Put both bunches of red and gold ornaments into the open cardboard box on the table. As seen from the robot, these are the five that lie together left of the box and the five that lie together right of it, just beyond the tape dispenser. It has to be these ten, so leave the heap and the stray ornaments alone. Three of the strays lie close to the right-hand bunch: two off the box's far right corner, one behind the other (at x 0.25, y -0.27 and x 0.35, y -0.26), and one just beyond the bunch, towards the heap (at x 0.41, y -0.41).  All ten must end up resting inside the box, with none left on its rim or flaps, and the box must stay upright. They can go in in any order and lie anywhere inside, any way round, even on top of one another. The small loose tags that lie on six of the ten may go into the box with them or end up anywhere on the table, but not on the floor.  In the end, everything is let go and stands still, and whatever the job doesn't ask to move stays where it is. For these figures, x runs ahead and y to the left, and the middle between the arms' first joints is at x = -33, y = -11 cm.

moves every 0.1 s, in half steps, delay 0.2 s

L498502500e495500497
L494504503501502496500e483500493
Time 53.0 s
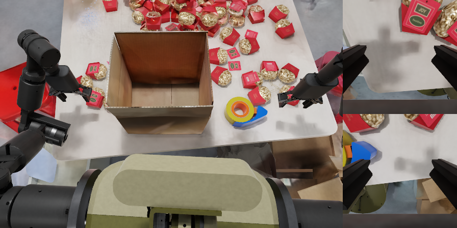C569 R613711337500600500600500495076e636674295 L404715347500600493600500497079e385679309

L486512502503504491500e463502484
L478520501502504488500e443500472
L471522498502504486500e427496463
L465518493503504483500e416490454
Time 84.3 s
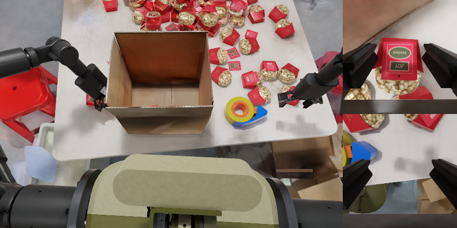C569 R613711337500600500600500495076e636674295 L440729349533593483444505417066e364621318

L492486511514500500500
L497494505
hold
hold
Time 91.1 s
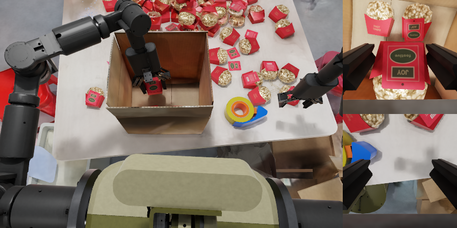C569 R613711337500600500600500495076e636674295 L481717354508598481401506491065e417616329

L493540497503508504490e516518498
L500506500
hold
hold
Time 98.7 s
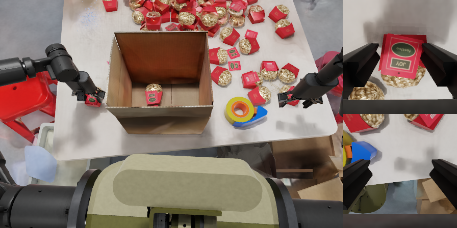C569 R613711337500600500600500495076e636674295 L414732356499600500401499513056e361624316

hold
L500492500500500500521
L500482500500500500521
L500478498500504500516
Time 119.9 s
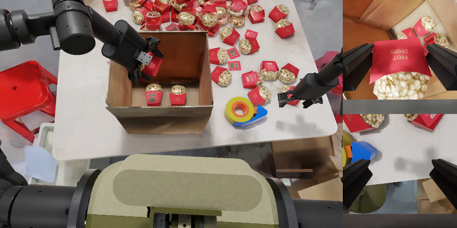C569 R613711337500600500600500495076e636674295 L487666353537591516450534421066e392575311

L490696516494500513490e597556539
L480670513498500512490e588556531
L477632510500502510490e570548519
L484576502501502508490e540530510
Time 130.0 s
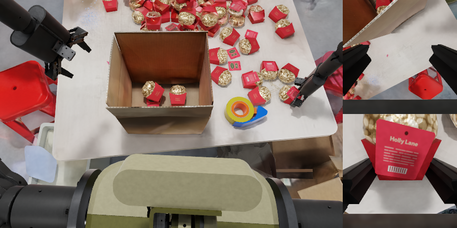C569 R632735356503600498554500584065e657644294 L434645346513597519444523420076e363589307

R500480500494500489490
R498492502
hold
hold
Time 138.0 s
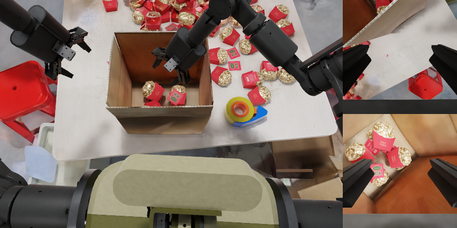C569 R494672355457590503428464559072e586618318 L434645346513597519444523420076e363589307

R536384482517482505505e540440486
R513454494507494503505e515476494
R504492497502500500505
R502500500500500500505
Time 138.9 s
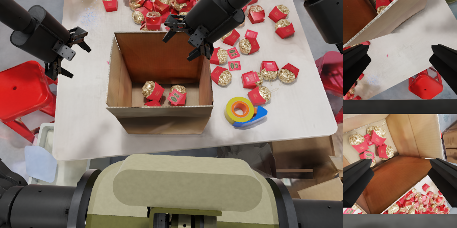C569 R505638352450586509422451538072e602600315 L434645346513597519444523420076e363589307

R710570562487524480505e589504486
R625538521491514491505e555504487
R566520508495506495505e529502491
R527504506500504498505
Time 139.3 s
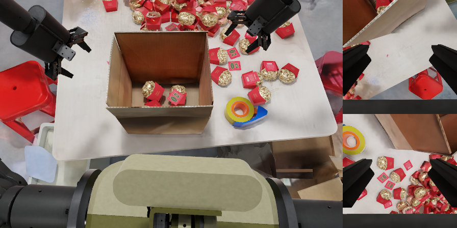C569 R552656370467594508422469555072e621601313 L434645346513597519444523420076e363589307

R498498498500498500505
R500500500500500500505
R500500500500500500505
R500500500500500500505
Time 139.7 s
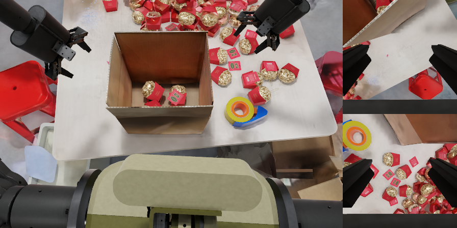C569 R558658370469595507423471557072e624602313 L434645346513597519444523420076e363589307

R500500500500500500505
R500500500500500500505
R521530521500504498505e504512501
R586612572502514490505e521540505
R675706610504522477505e537570504
R630644569503516483505e527548502
R672660550504514473505e530554497
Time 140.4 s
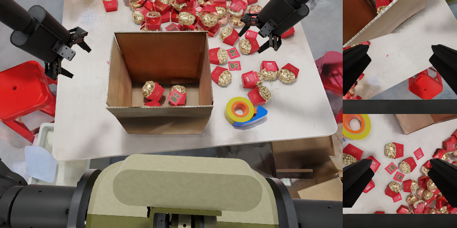C569 R570674381475596511425474560072e626606313 L434645346513597519444523420076e363589307

R765720554505510457505e538576494
R699652519501510467505e528554496
R653606496500504474505e521540493
R644588500500498474505e515536494
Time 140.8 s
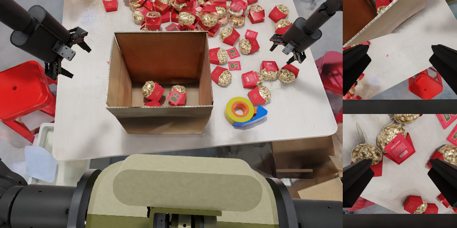C569 R614712392499599515427490567072e633620313 L434645346513597519444523420076e363589307

R584546491498500486505e510520496
R510508498500500500505
R498500500500500500505
R500500500500500500505
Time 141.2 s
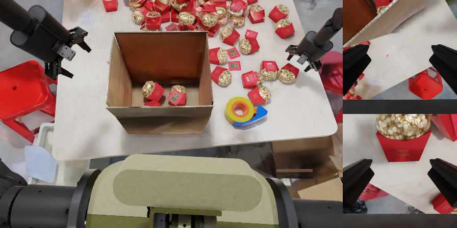C569 R635725392512598515426499567072e636625311 L434645346513597519444523420076e363589307

R500500500500500500505
R500500500500500500505
R500500500500500500505
R503510506500498500505
R506522511502494500505
R504526512502494498505
R503516508500496498505
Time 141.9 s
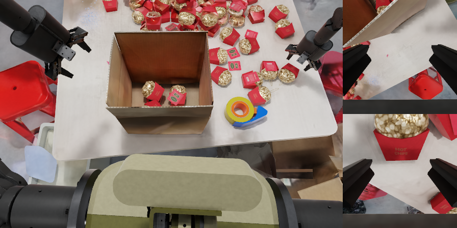C569 R635727393511598516424498566072e635626312 L434645346513597519444523420076e363589307

R501518504500498500505
R501524504500500500505
R503526504500500500505
R501524504500500500505
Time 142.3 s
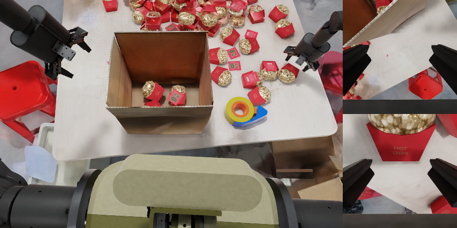C569 R636731395512598516423499564072e633629313 L434645346513597519444523420076e363589307

R503522504500500500505
R500516502500500500505
R495508495500500500505
R490504489500500500505
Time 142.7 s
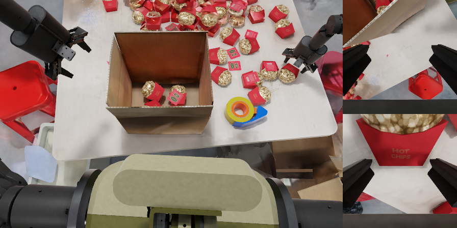C569 R637735395512598516423499564072e631632313 L434645346513597519444523420076e363589307

R492502489500500500505
R493502491500500500505
R493502493500500500505
R495502495500500500484
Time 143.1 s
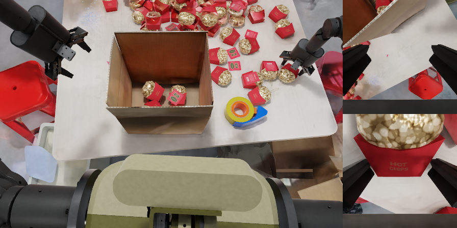C569 R634737393511598516423499564072e633632313 L434645346513597519444523420076e363589307

R500500498500500500484
R502500500500500500486
R500500500500500500491
R500500500500500500491
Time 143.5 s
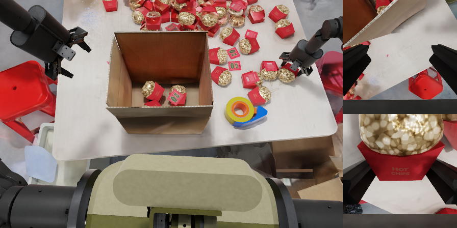C569 R633737393511598516423498564066e634631312 L434645346513597519444523420076e363589307

R500500500500500500491
R498488498
R497476496
R497470496
R499476496
R500488498
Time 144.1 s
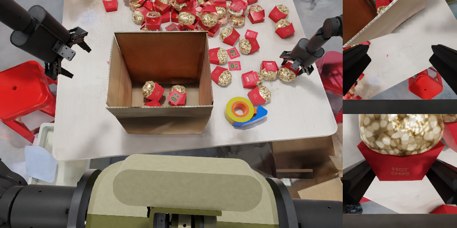C569 R633734392511598516423498564066e635630312 L434645346513597519444523420076e363589307

hold
hold
hold
R495470507500500502490e502488500
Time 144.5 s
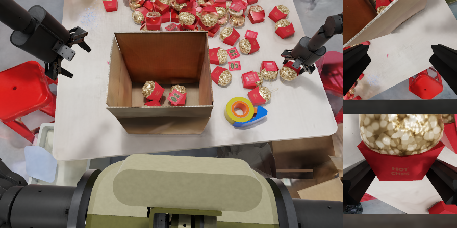C569 R633731392511598516423498564066e637627311 L434645346513597519444523420076e363589307

R481384523505498507490e513452494
R469282533514494510490e527410482
R471216525520492511490e535388466
R481192505524490508490e534384456
R491234483523492504490e527404455
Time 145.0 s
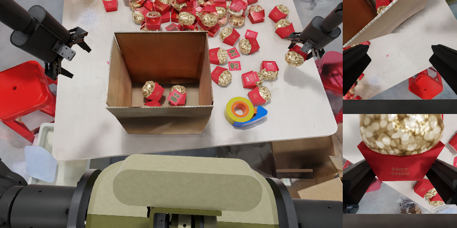C569 R628691396504597524421488561066e640613308 L434645346513597519444523420076e363589307

R499326480516494501490e519440467
R501426492508498501490e508476485
R502488498
hold
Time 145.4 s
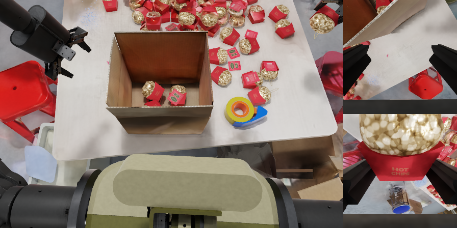C569 R626653394501593536419480555066e645598301 L434645346513597519444523420076e363589307

hold
hold
R468496503500494500490e489500508
R380486509504478499490e460500527
R266474506508456501490e420504547
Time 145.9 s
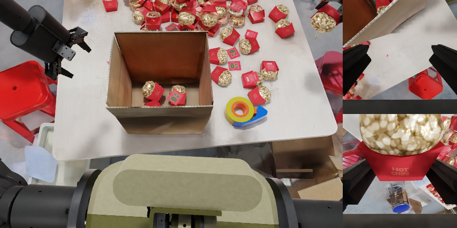C569 R626652394501593536419480555066e641598303 L434645346513597519444523420076e363589307

R179466479510440502490e384508561
R296480477506462501490e425506536
R289478448507460503490e416510531
R192460394511440508490e372518538
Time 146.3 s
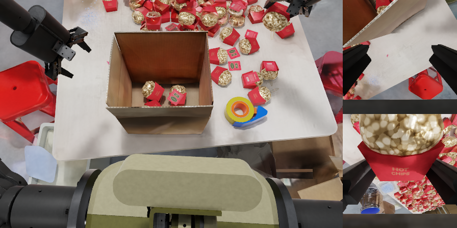C569 R578647393489591540407477527066e628599310 L434645346513597519444523420076e363589307

R278474415507456509490e409514524
R316472401506462509490e415514513
R277458359508452515490e390520511
R294454348509454517490e395518504
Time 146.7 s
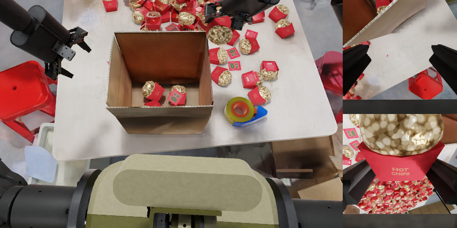C569 R531641376471588539404471495066e608602316 L434645346513597519444523420076e363589307

R388468406504474510490e437510500
R460490464500490502490e473504498
R493498493
hold
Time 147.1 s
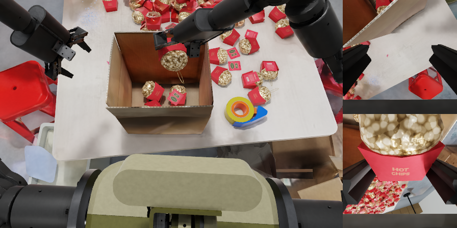C569 R497633351454583532412464469066e592605317 L434645346513597519444523420076e363589307

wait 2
R498524510500500498490e498512502
R491588534495504493490e487538506
R487670559491510483490e471568507
R494734566494510473490e458590505
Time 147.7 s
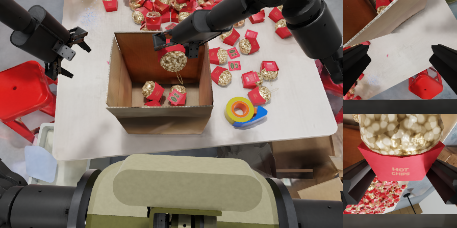C569 R497638354456584532411465470066e590608317 L434645346513597519444523420076e363589307

R507768556497506466490e455602497
R523766541501502465490e456600489
R530732522505498469490e461590484
R528682508506494473490e467572483
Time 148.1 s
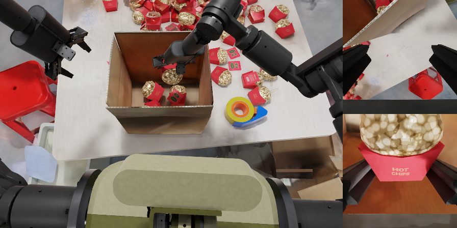C569 R498687367476592532404483477066e583625317 L434645346513597519444523420076e363589307

R518606501505494483490e478540487
R506540497503498493490e493516495
R502506500
hold
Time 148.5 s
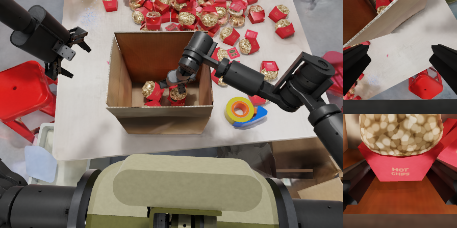C569 R503720368491594534404500474066e577638315 L434645346513597519444523420076e363589307

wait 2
R500502500
R500504500
R500504500
R500504500
R500506500
R500506500
R500502500500500500514
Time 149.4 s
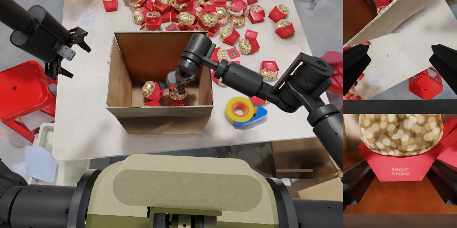C569 R502721368490593535404500473066e577639314 L434645346513597519444523420076e363589307

R500500500500500500512
R500500500500500500510
R500500500500500500507
R500500500500500500505
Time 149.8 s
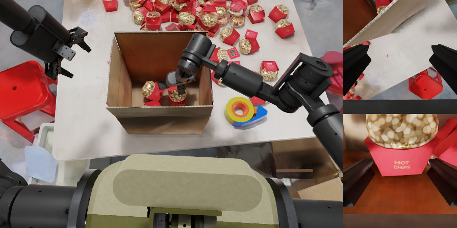C569 R502721368490593535404500473071e577639314 L434645346513597519444523420076e363589307

R500500500500500500505
R500500500500500500505
R500500500500500500505
R500500500500500500505
R500500500500500500505
R500500500500500500505
R500500500500500500505
R500500500500500500505
R500500500500500500505
R500500500500500500505
R500500500500500500505
R500500500500500500505
R500500500500500500505
R500500500500500500505
R500500500500500500505
R494474503497506507505e503486504
R483402505495520519505e514452512
R468314501491532534505e525412516
R463258484488532542505e532388513
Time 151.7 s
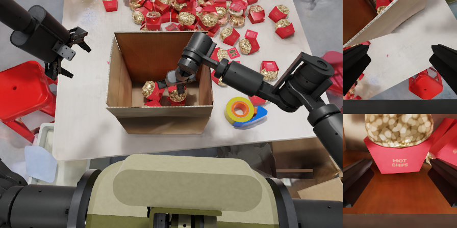C569 R501716368488593534403496478072e577636315 L434645346513597519444523420076e363589307

R464236461490528542505e535378505
R474270451493520533505e528394496
R487350457497510521505e521432495
R497438482501502508505e512472498
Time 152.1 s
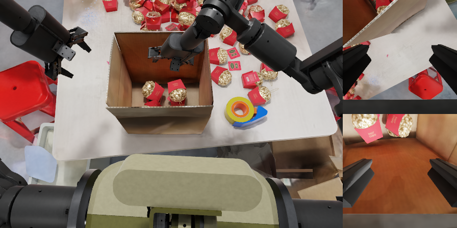C569 R493667363468590531406466502072e583616317 L434645346513597519444523420076e363589307

R502490498500500502505
R502500500500500500505
R500500500500500500505
R498500500500500500505
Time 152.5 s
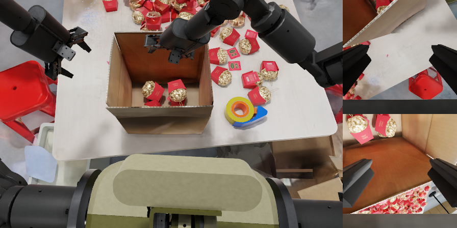C569 R493653359464588532408460504072e586607316 L434645346513597519444523420076e363589307

R500500500500500500505
R545486527496518499505e522476499
R645442583490556500505e567422487
R716392612489586506505e601386470
R681394581493572509505e584406467
R578450530499528506505e538460482
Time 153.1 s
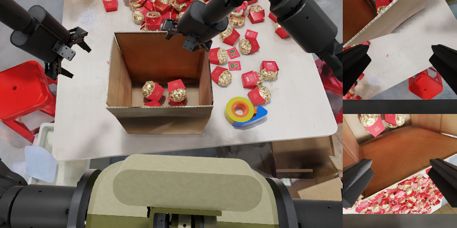C569 R519643373475590537417461540072e594598314 L434645346513597519444523420076e363589307

R513488504500504502505
R500500500500500500505
R500500500500500500505
R500500500500500500505
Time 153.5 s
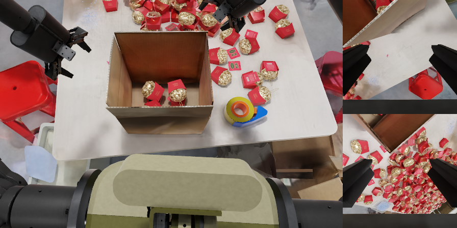C569 R529636377478589539425459551072e603589311 L434645346513597519444523420076e363589307

R500500502500500500505
R509526509496508501505e499508504
R538594524482526501505e502534516
R575678539466548501505e504568528
R609738536459564498505e509592531
R639774519458574492505e511608531
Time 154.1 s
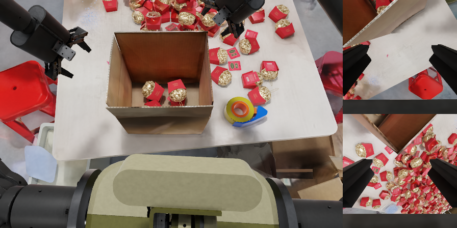C569 R534650381482592534433464565072e603594313 L434645346513597519444523420076e363589307

R649766497464574487505e507608521
R646734477471566482505e506600513
R625684468479552483505e503582508
R577610474488530490505e504550501
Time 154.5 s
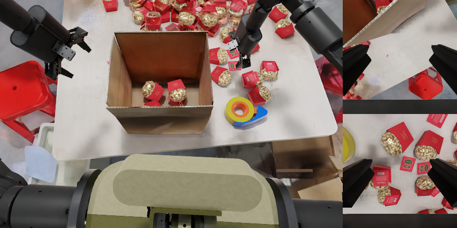C569 R565705384501599510478490597072e606614319 L434645346513597519444523420076e363589307

R529542489495512497505e502520500
R504506499500502498505
R500500500500500500505
R500500500500500500505
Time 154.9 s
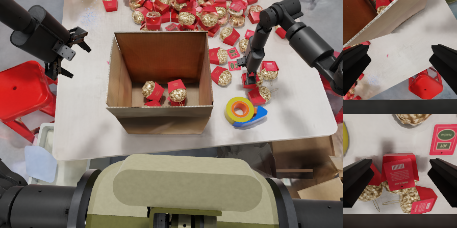C569 R578725379509600502497499600072e606625319 L434645346513597519444523420076e363589307

R500500500500500500505
R500500500500500500505
R504510499500498502505
R506522499498498502505
R510526498498498502505
R506528497500498502505
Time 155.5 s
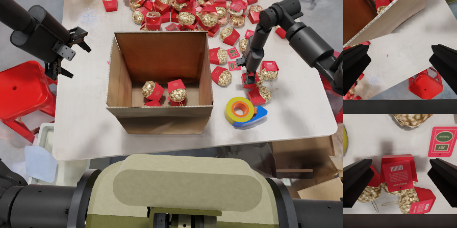C569 R578726380508600502496498600072e607625319 L434645346513597519444523420076e363589307

R502528500500500502505
R502528502500500500505
R502526500500500500505
R502520500500500500505
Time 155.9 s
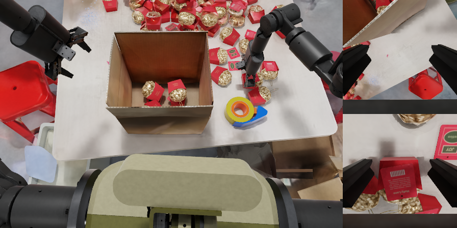C569 R579733379506600502496499600072e607629319 L434645346513597519444523420076e363589307

R508512501500500500505
R514506500500500500505
R516504501500500500505
R516502501500500500505
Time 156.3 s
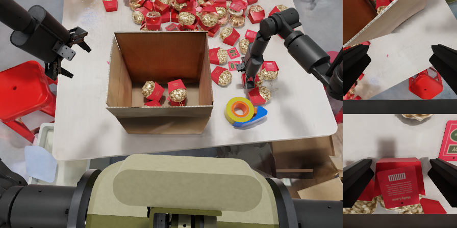C569 R580735379506600502496498600072e607631319 L434645346513597519444523420076e363589307

R510502500500500500505
R504502499500500500484
R502500500500500500484
R500500500500500500486
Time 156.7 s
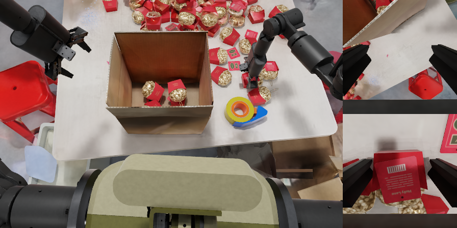C569 R583736380506600502496498600071e609631319 L434645346513597519444523420076e363589307

R500500500500500500491
R500500500500500500491
R500502500500500500491
R498488500499500508490
R498476500499500516490
R500472500499500516490
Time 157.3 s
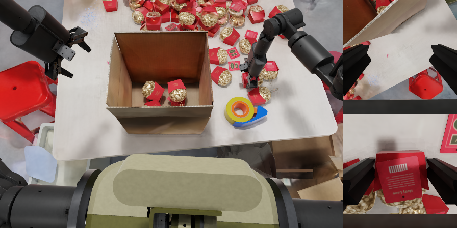C569 R583736380505600502495498600066e610631319 L434645346513597519444523420076e363589307

R498472500499500516490
R498480500498500512490
R500492500
hold
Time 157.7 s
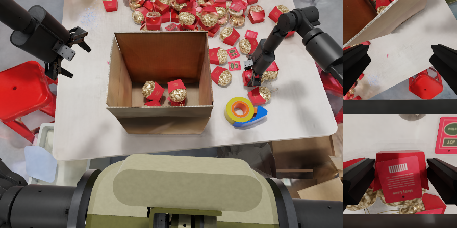C569 R583731379494600500495499600066e617629318 L434645346513597519444523420076e363589307

hold
hold
R488484504502500502490e502492500
R459440512505500503490e490474504
R424380520505498507490e471452507
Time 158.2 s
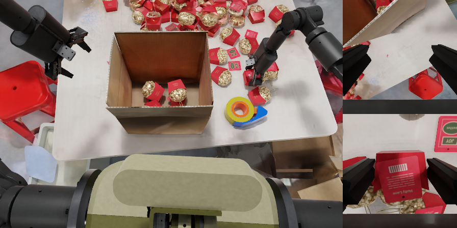C569 R583729380492600500496499600066e618628318 L434645346513597519444523420076e363589307

R395330516507496509490e456432505
R381296502510494511490e447414500
R378276483509492509490e442404493
R384270457511490506490e437402484
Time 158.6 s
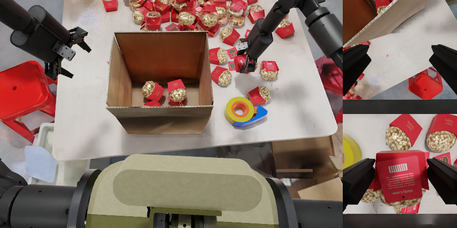C569 R565701382486599504494495600066e612617318 L434645346513597519444523420076e363589307

R397282435511490506490e443404474
R413304423509490503490e442410469
R431340422508490501490e446424466
R453386432506492499490e465444471
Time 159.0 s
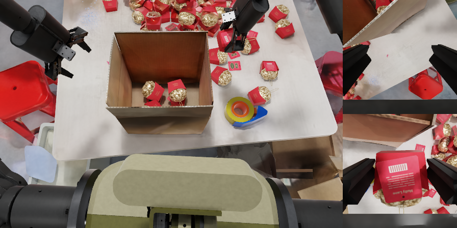C569 R541653372480598510488487598066e599597315 L434645346513597519444523420076e363589307

R475432457e479466481
R489476483e495490493
R498496498
hold
